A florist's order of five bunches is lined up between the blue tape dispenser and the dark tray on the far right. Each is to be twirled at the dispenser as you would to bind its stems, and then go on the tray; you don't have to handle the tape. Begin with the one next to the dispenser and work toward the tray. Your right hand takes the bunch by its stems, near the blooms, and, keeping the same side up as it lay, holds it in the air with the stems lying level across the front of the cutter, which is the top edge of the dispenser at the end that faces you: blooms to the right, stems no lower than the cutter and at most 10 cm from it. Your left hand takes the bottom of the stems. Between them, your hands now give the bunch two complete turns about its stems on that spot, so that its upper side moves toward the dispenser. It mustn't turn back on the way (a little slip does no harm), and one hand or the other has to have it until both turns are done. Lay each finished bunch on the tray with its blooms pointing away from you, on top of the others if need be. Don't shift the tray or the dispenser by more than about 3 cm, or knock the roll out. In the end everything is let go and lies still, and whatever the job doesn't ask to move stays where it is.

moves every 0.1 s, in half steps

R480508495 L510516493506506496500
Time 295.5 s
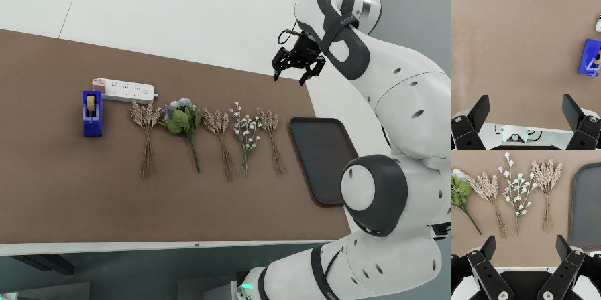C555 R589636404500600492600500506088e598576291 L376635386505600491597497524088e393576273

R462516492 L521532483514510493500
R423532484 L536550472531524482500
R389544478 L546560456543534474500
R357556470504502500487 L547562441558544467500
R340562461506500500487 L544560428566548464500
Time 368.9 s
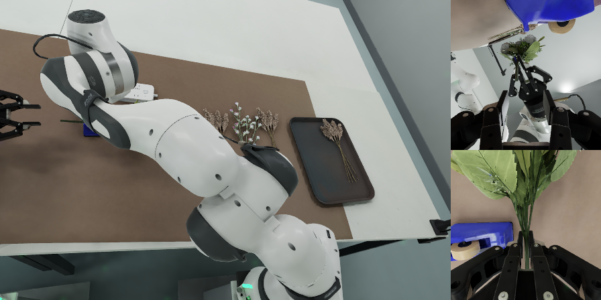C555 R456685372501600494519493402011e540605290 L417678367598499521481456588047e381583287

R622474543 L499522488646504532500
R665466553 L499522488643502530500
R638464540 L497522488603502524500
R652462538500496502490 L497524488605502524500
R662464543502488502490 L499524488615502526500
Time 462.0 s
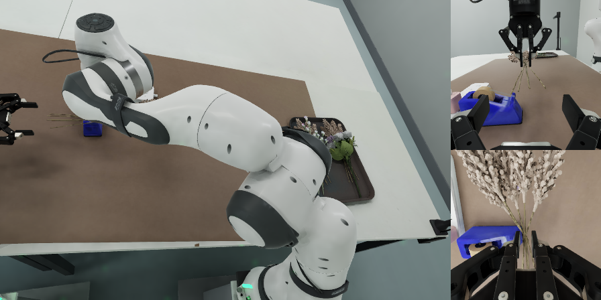C555 R460681374499600506516506401020e552594295 L417680366598500519519507402088e377584287

hold
hold
hold
L522502503
L544502508
L565502512
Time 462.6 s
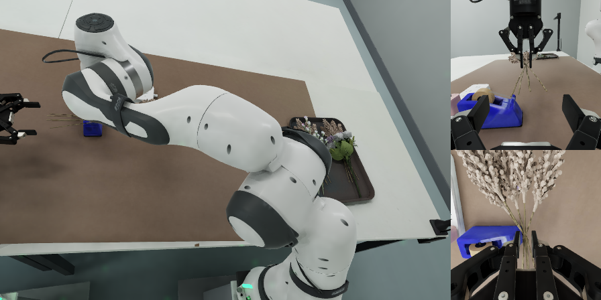C555 R459681374499600506516506401020e552594295 L419680367598499520520507402088e378584288

L575504514
L556504509
L530502504
L508500498500498502500
hold
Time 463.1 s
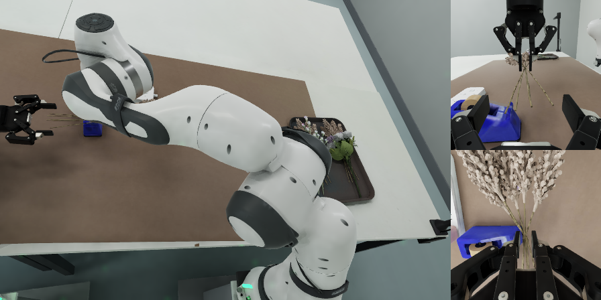C555 R459681374499600506516506401020e552594295 L428681368598499519519506402088e381584289

hold
L498498500
L498498500500500500460
L498498500500500500460
L500500500500500500460
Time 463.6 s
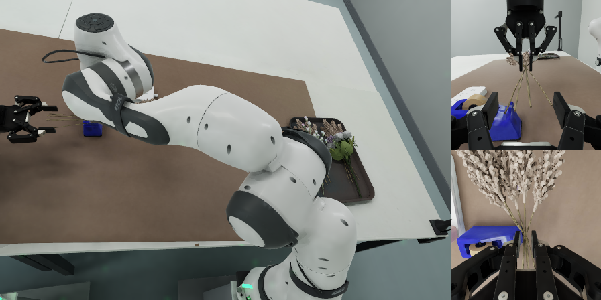C555 R460681374499600506516506401020e552594295 L428680368598500520520506402063e381584288

L500500500500500500470
L502500500500502500484
L502500500500502500484
R500500498500500500532 L502500500500502500484
R500500498500500500531
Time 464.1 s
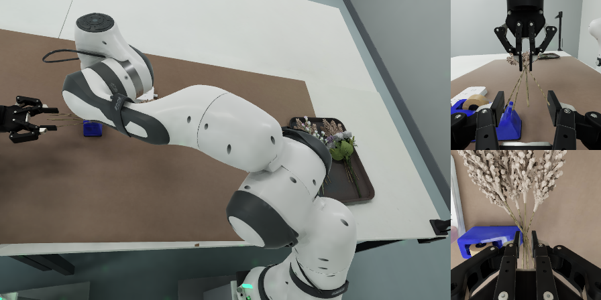C555 R460681374499600506516506401024e552594295 L428680368598500520520506402057e381584288

R500500498500500500532 L502500500476502495490
R500500498500500500523 L500502500452500491490
R500500500504500500511 L498502502411500483490
R500502500508500502500 L498502502381500477490
R500504502516500503500 L498500500363500472490
